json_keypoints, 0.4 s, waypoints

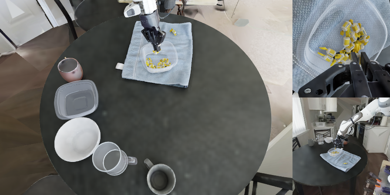R 680 -76 110, 25 27 -93, 63 68 37, 12. Camera 1220 -106 676, -45 -1 -89, -4 100 0
{"arm": {"points": [649.3, -107.9, 221.7, 669.8, -86.5, 104.3, 689.9, -64.6, 116.2]}}

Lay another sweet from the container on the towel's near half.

{"arm": {"points": [525.0, -107.0, 222.2, 536.8, -94.2, 103.0, 550.4, -80.1, 107.6]}}
